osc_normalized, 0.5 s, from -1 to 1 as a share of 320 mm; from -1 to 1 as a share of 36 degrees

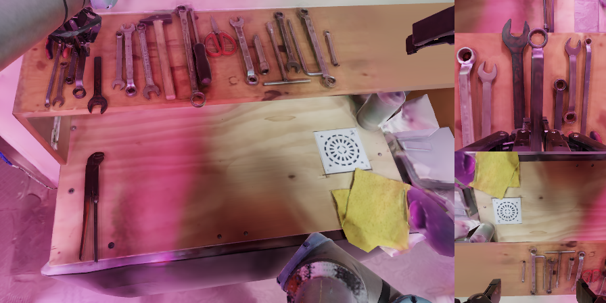R 375 -372 583, 48 1 -87, 2 100 3, 88. L 661 220 330, -1 0 -100, 2 100 0, 15. Camera 71 1 902, 45 -13 -88, -14 -99 7

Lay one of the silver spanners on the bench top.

[0.000, 0.000, 0.000, 0.000, 0.000, 0.000, -1.00, -0.004, 0.001, 0.003, 0.000, 0.000, 0.000, 0.99]
